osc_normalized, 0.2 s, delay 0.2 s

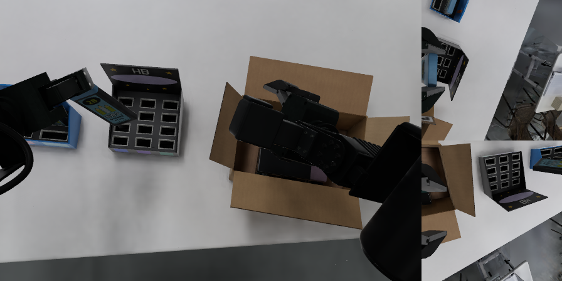R 519 -59 209, 54 37 -76, 83 -37 42, 54. L 531 215 279, 58 -25 -77, 15 -90 41, 45. Camera 326 28 803, 24 -1 -97, 0 -100 0

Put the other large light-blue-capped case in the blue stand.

[-0.015, -0.055, -0.017, -0.023, 0.122, 0.030, 0.00, -0.070, 0.113, 0.003, 0.108, -0.050, -0.049, 0.41]
